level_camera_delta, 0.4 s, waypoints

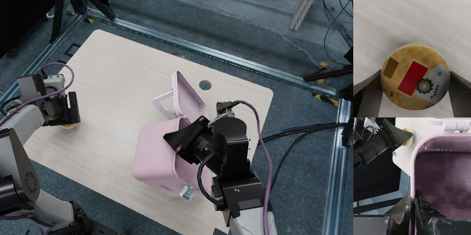R -16 565 245, -54 42 73, 53 84 -9, 3. L -374 765 402, -5 83 55, 100 -1 10, 69. Camera 801, 0 88 47, 100 0 0

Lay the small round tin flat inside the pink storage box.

R456546530491519433497 L499372502503500501459
